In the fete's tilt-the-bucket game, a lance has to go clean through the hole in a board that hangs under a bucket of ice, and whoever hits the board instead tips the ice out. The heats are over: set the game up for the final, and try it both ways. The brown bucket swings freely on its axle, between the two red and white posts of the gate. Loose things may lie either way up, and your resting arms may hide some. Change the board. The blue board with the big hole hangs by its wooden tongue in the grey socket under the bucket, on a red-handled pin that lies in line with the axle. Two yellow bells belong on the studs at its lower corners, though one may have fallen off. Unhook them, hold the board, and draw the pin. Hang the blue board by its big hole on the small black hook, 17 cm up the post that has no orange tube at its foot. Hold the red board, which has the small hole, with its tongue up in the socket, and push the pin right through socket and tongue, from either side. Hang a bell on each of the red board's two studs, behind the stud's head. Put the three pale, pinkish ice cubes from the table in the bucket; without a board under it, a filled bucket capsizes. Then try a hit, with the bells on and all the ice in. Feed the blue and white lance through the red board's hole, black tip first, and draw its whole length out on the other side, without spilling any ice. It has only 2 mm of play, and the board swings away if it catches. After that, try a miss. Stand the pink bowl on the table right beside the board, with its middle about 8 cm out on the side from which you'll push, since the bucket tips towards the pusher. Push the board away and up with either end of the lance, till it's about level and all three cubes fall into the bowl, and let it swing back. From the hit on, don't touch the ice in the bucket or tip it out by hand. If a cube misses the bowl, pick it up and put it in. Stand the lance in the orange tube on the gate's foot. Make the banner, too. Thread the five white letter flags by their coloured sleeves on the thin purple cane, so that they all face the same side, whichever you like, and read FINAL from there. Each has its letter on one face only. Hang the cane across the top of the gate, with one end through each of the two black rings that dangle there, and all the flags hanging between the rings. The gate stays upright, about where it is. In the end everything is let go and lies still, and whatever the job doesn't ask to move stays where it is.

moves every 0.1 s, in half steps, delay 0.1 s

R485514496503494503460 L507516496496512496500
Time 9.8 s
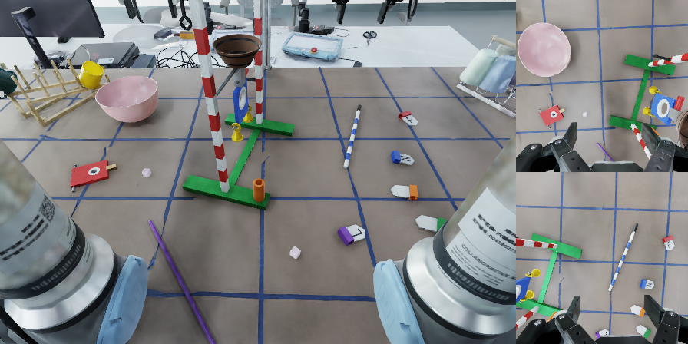C547 R556559415497600507600502504087 L445554411501600504600499494088

R470528492506488506460 L516532493490526490500
R434560481514476514460 L533566482482554476500
R406584469519464520490 L550594474475578463500
R376608456533450529472 L566614464474600447500
R357624447543440536487 L576624457476614435500
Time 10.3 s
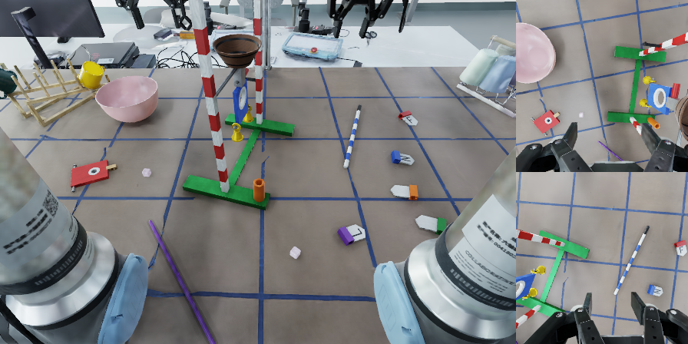C547 R548568413490599512599508515047 L450562409511599494595487470088

R341632442557430545500 L584622455484618421500
R331634438567424555500 L587618455492620408500
R326632432573418561500 L588606459504614398500
R323626426575414566500 L590596463516606390500
R329620415578410566500 L587582475530596385500
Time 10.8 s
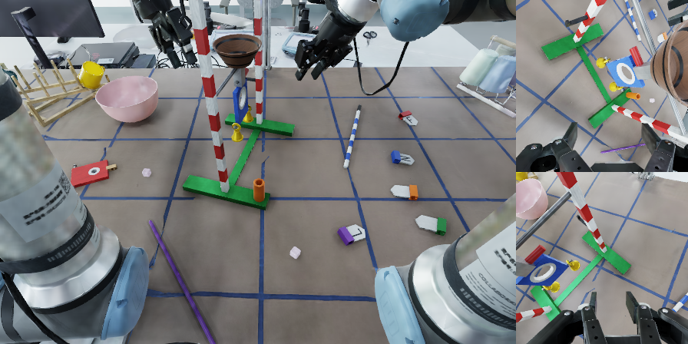C547 R523588405456584532581522555045 L462580402543586471546452426088

R335618407581408564500 L584570483542584379500
R359606406578414555500 L578558497556570376500
R380594408576422546500 L572550508566556375500
R412574421562440535500 L558542519570540388500
R437556433549454525500 L548536526570526399500
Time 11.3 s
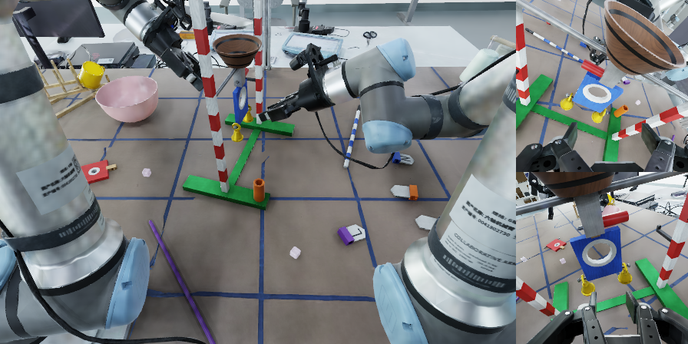C547 R501605393421552531542511590045 L474589400574556464483463408088

R461536454532470516500 L532528527559514420500
R478522471520482509500 L522520526548506440500
R490512484511492506500 L512514519533502462500
R496506493506496503500 L507508513520500478500
R499502496 L504504507510500487500
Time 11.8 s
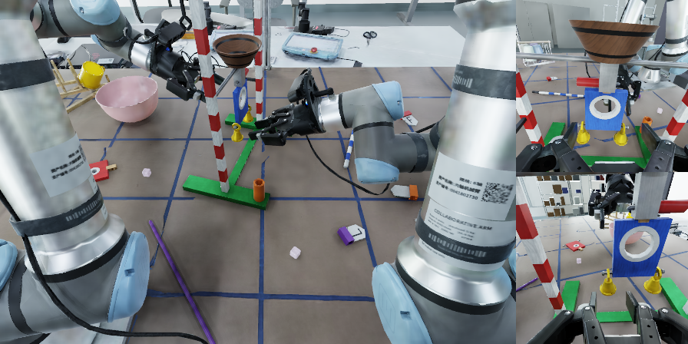C547 R496610388414543527530501595045 L478593404589536471470497405088

L503502503506500494500
hold
hold
hold
hold
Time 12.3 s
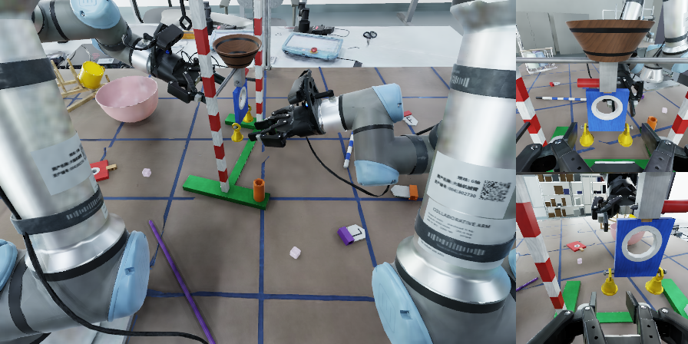C547 R496610387413542527530500595045 L479593404590535472470500405088

hold
R484510507
R467520512
R447530518
R432538522
R435536522
R442530517
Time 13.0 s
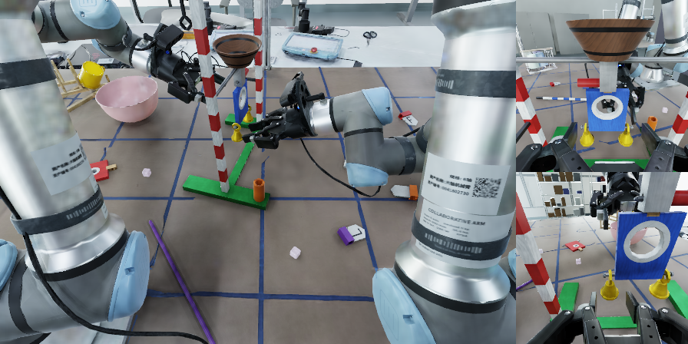C547 R490614390414542527530500595045 L479593404590535472470500405088

R459520512
R473512507
R484506504500500500460
R491504503500500500460
R496502501500500500460
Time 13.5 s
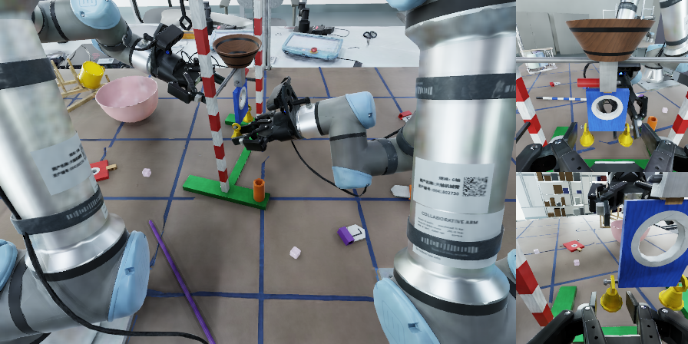C547 R485616391414542527530500595045 L479593404590534472470500405088

hold
R497500500500500500469
R497500500500500500469
R497500500500500500469
hold
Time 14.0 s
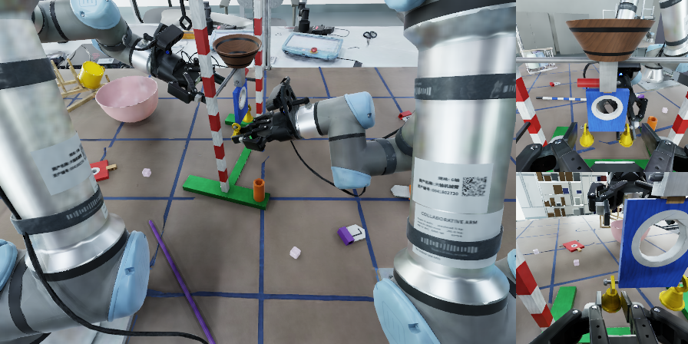C547 R484616391413542527530500595031 L479593404590534472470500405088

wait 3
R500496497
R499492493
R499490490
R499486487
R499488490
R500490494
R501494496
R500496497
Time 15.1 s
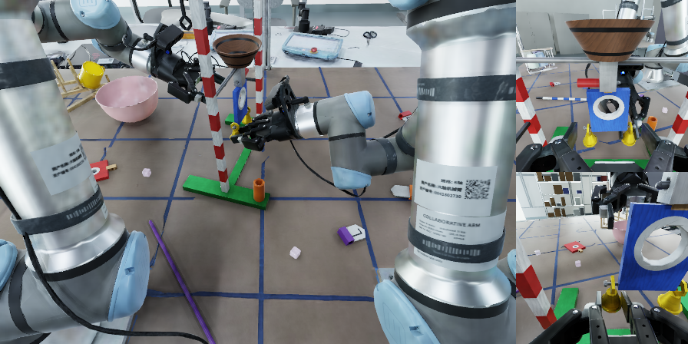C547 R484615390414542527530500595031 L479593404590534472470500405088

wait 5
R501496499
R500496497
R500496494
R500498494
R499498493
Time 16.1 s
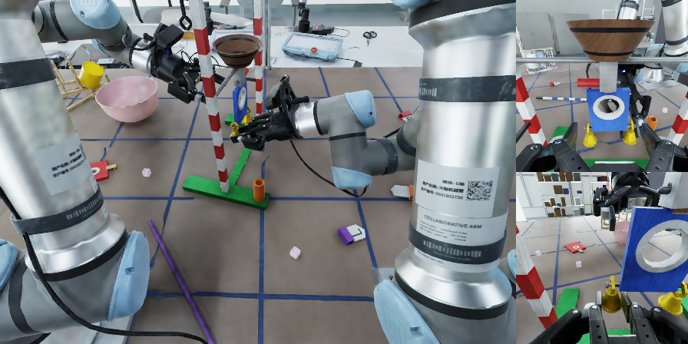C547 R484614389413542527530500595031 L479593404590535472470500405088

R499498493
R499498493
R499498493
R499500493
R499500493
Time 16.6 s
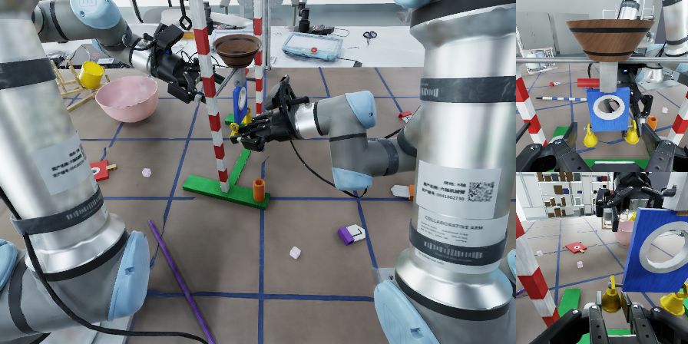C547 R484614388414542527530500595031 L479593404590535472470500405088

R497500491
R496500493
R497500494
R497500494
R497500494
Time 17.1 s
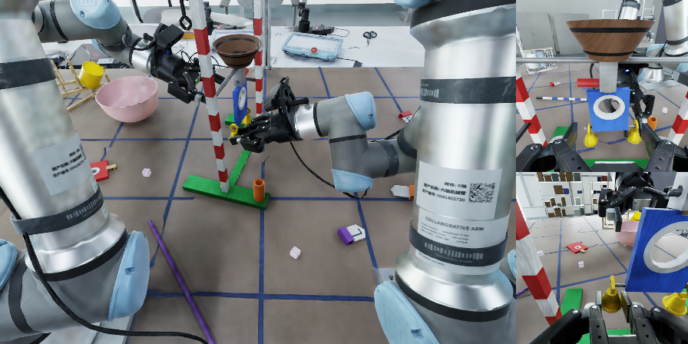C547 R484614387414542527530500595031 L479593404590535472470500405088

R499500493
R497500491
R497500491
R497500491
R497502494
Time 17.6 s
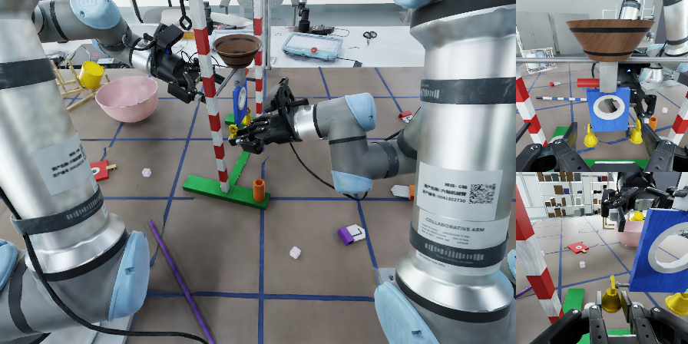C547 R483614386413542527530500595031 L479593404590535472470500405088

R497502494
R497502494
R497502494
R499502493
R499502493
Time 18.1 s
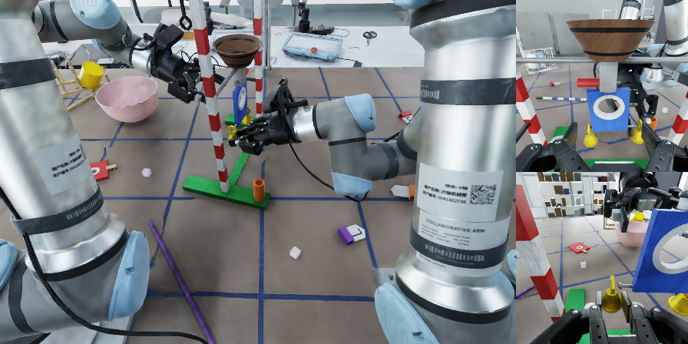C547 R483614385413542527530500595031 L479593404590535472470500405088

R499502493
R499502496
hold
hold
hold
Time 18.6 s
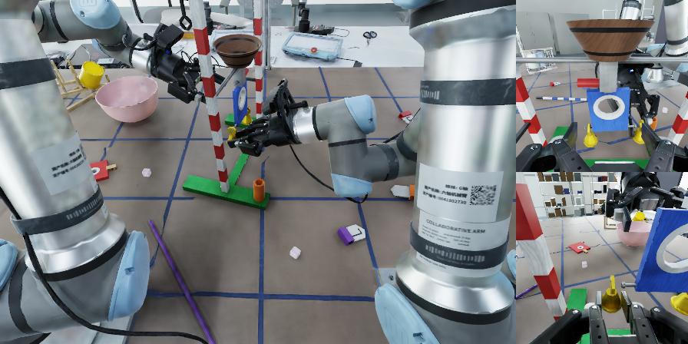C547 R483614384413542527530500595031 L479593404590535472470500405088

hold
R518492493
R536484488
R575496488
R608512490499500499490
R629558501
R640598509500498497490
R636618511500500500490
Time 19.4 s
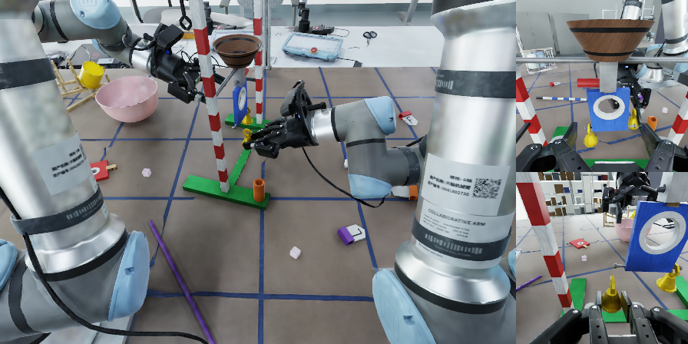C547 R496617383414543527530500596031 L479593404590535472470500405088

R629628509
R602618504501502504490
R578606503
R548586501
R528570500
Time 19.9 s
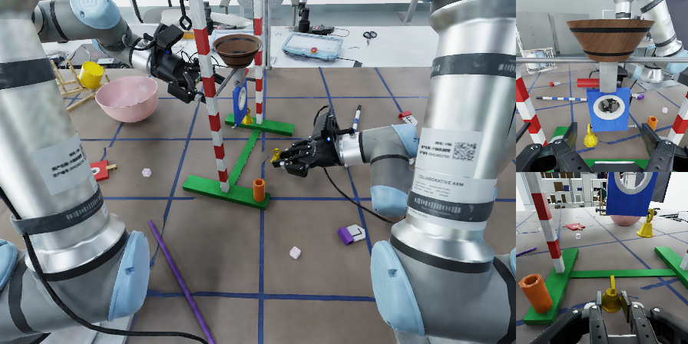C547 R512635384414542527530500595031 L479593404590535472470500405088

R516548499
R508530500
R504516501500500500514
R501508501500500500514
R501504501500500500514
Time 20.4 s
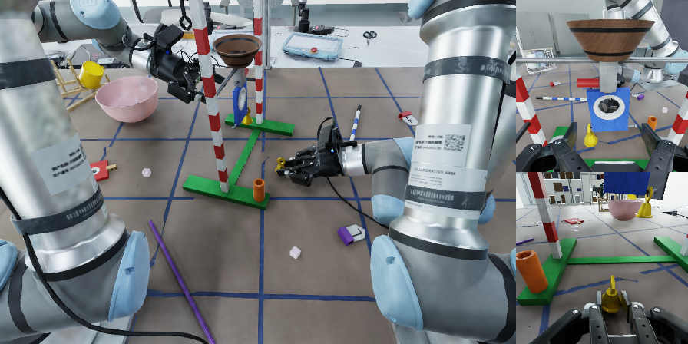C547 R514640384413542527530500595031 L479593404590535472470500405088

R501502501500500500514
R501502501500500500511
hold
hold
hold
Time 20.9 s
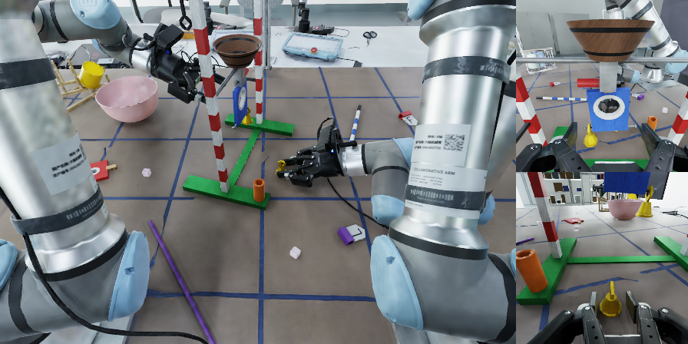C547 R514641384413542527530500595045 L479593404590535472470500405088

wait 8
R513486496
R526474492
R537438495503500503500
R544408502504500504500
R515378527504502507500
R485356551506502509500
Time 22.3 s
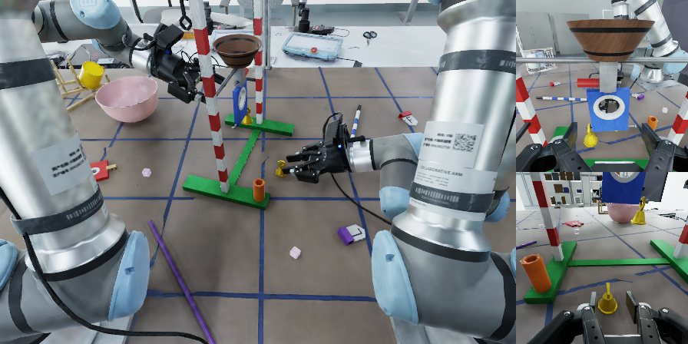C547 R519633384413541528530500595045 L479593404590535472470500405088

R449370583501500504500
R422388609497498500500
R412408610494498497500
R411422606496498496500
R425440586
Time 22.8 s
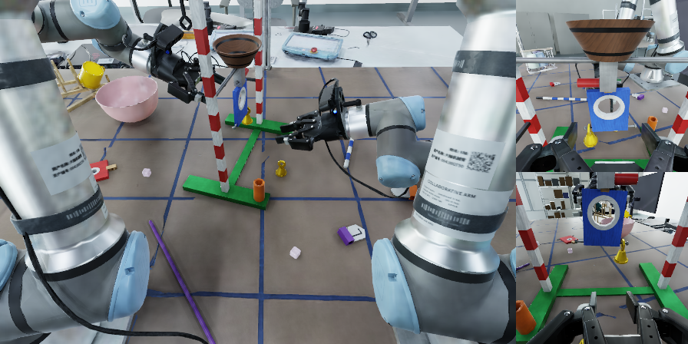C547 R510616398412540527530501595045 L479593404590535472470500405088

R440456567500500494500
R460472545
R476486526
R486492514
R493496507
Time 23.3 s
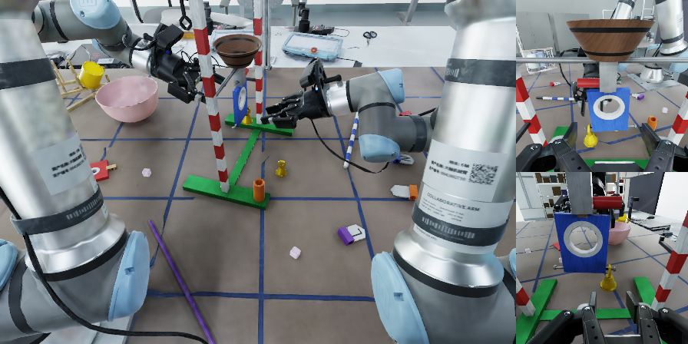C547 R503611406413542527530500595045 L479593404590535472470500405088

R496498501
hold
hold
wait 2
R483510503
R465520506
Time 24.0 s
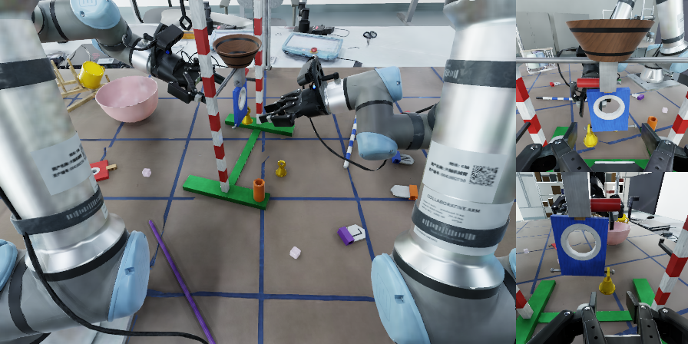C547 R502611407414542527530500595045 L479593404590535472470500405088

R445530512
R430536517
R433534517
R440530516
R457520511
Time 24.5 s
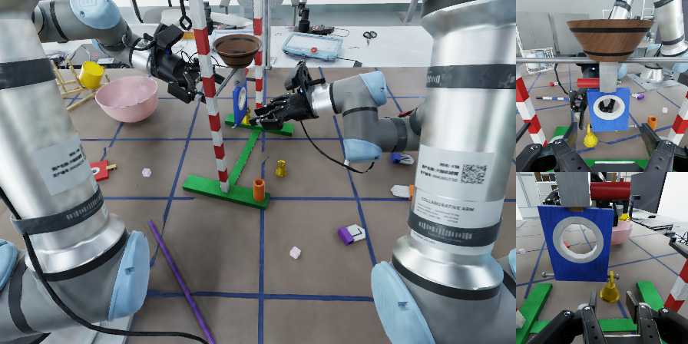C547 R494615409414542527530500595045 L479593404590535472470500405088

R473512507
R484506504500500500460
R493504501500500500460
R496502501500500500460
hold
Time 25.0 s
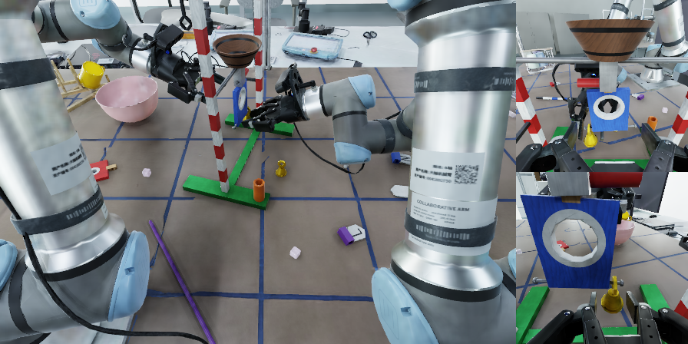C547 R491617410413542527530500595031 L479593404590535472470500405088

R499500501500500500469
R501500501500500500469
R501500501500500500469
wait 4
R501498504
R503494509
R504492510
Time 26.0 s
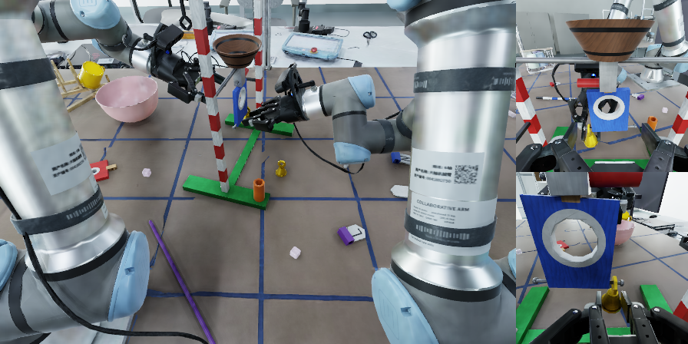C547 R490617410413542527530500595031 L479593404590535472470500405088

R504488513
R504490510
R501492507
R501494504
R500496503
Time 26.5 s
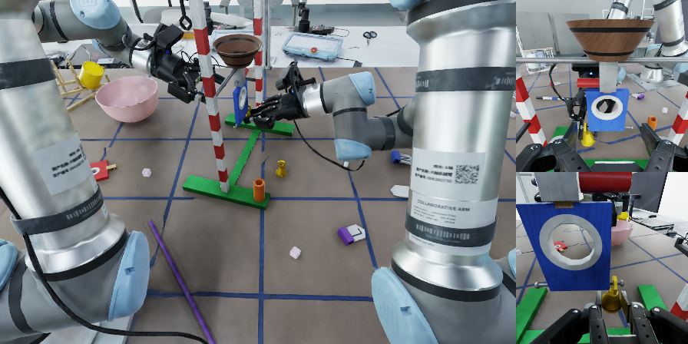C547 R491616411414542527530500595031 L479593404590535472470500405088

R501496501
R500496500
R500496500
R500496500
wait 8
R500500500
R500500503
R501498504
R503498506
R503496509
R503496509
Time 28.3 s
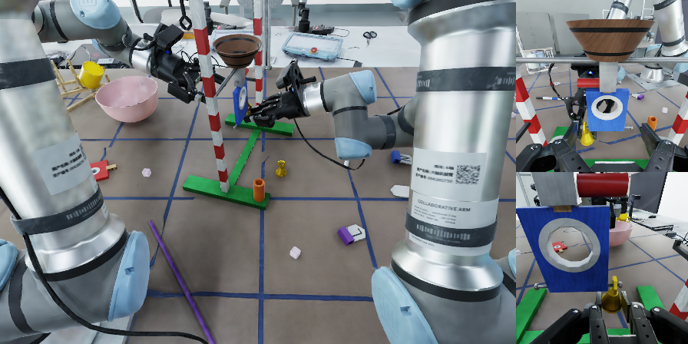C547 R491615412413542527530500595031 L479593404590535472470500405088

R503496509
R503498509
R503498509
R503500509
R503500509
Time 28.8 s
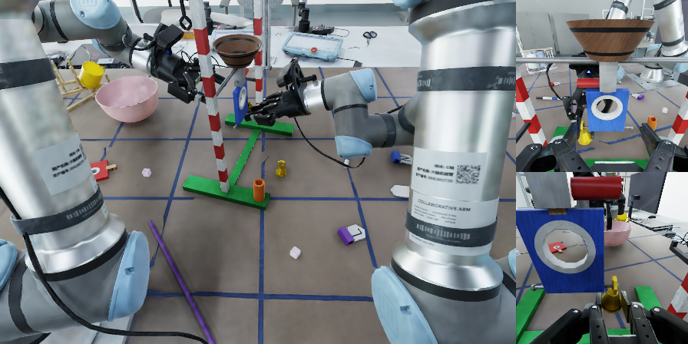C547 R492615413413542527530500595031 L479593404590535472470500405088

R503500509
R503500509
R503502509
R503502509
R503502509
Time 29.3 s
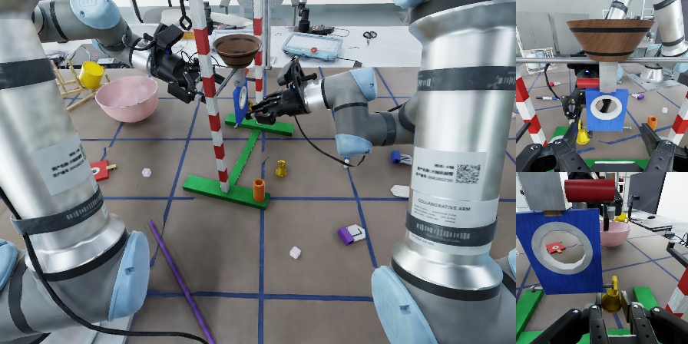C547 R492614414413542527530500595031 L479593404590535472470500405088

R503502509
R503502509
R503504509
R503504509
R503504509
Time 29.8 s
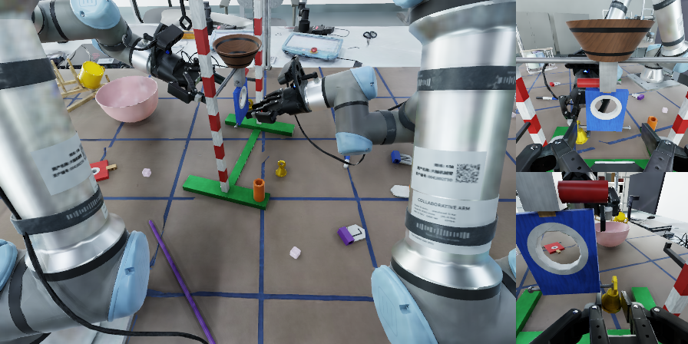C547 R492614415413542527530500595031 L479593404590535472470500405088

R503504509
R503502509
R503502509
R503502509
R501504507
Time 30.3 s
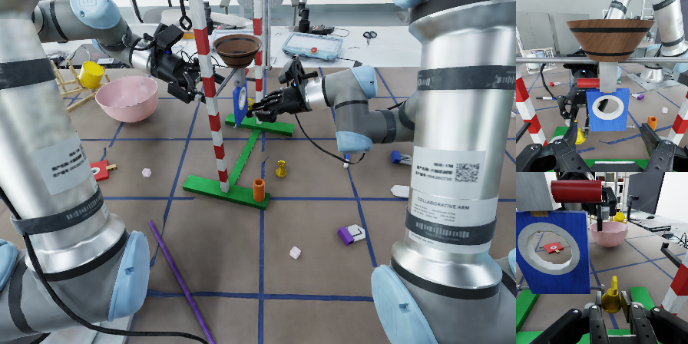C547 R493614416413542527530500595031 L479593404590535472470500405088

R503504506
R501504504
R501504501
R501502501
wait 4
R516494496
R533486491
R558488477500492500490
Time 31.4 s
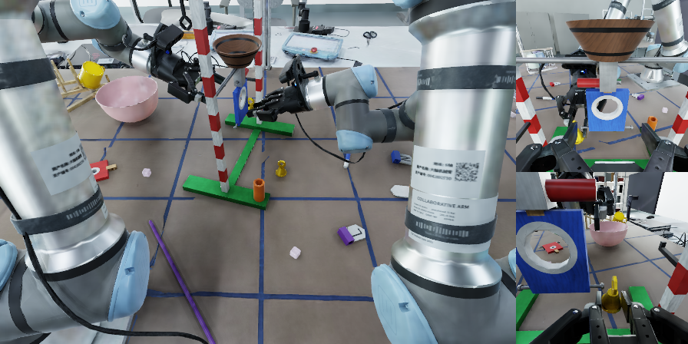C547 R494614417413542527530500595031 L479593404590535472470500405088

R581494463500484500490
R574530456501468501490
R563566453501456504490
R546590450503444506490
R533604448506438506490
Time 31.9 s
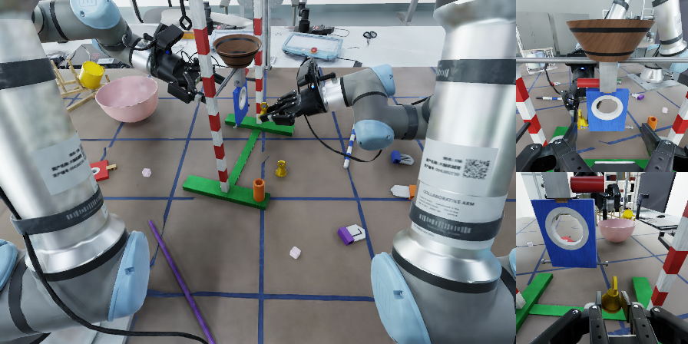C547 R504619411411542514516500599031 L479593404590535472470500405088

R528598451508436503490
R525594451511436500490
R520586461511446500490
R516580468510458499490
R510568479506472500490
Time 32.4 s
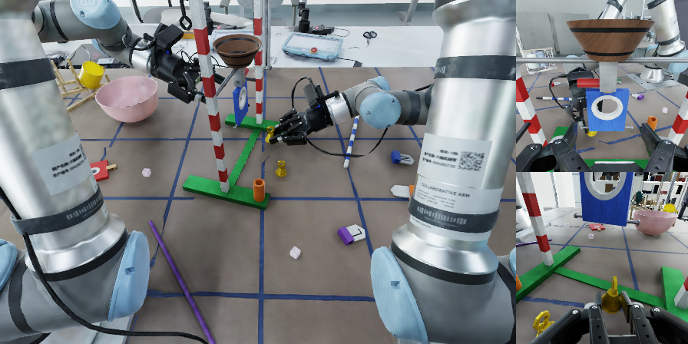C547 R508633405410542488485495599031 L479593404590535472470500405088

R507560487503484500490
R503542494503492500490
R501528496
R500516497500498500514
R500508500500500500514
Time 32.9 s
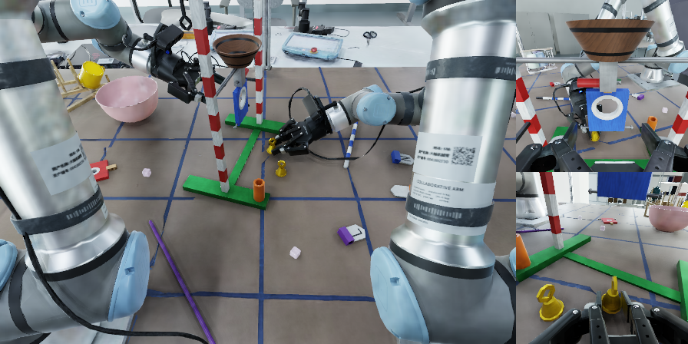C547 R509640403411542483478493597031 L479593404590535472470500405088

R500506500500500500514
R500504500500500500514
R500502500500500500511
hold
hold
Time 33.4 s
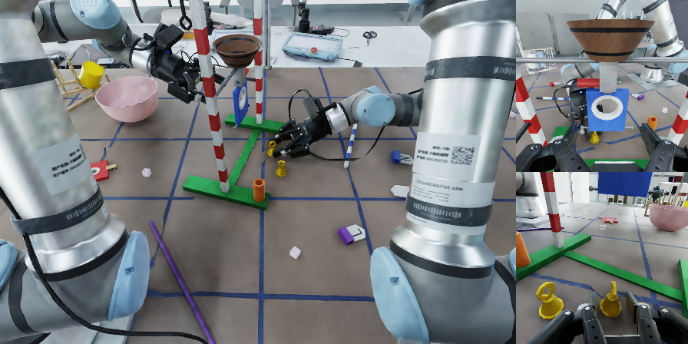C547 R509640403411542483478493597044 L479593404590535472470500405088

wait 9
R514486503
R531472506
R538430513520498497480
R543394522538494496480
R518352524574490493480
R491324525603484489490
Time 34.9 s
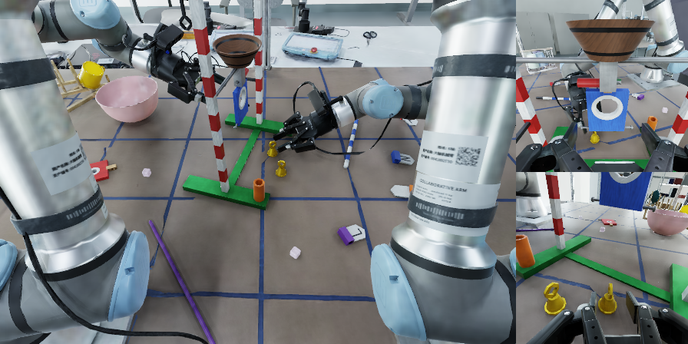C547 R513632405411544486477484596031 L479593404590535472470500405088

R464308529627484494494
R444302532641484497500
R445300520647486508500
R452298508647488517500
R460312499635488519500
